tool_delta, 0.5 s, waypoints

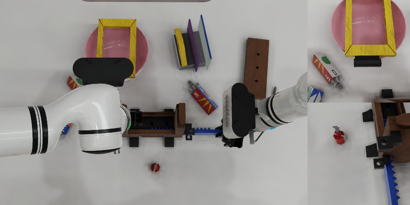R 153 913 183, -37 93 -1, 1 2 100, 8. L -67 839 200, 0 97 26, 100 0 -1, 18. Camera 950, 0 96 27, 100 0 0

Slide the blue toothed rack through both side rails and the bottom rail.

R526500511500500500492 L500500500500500500482
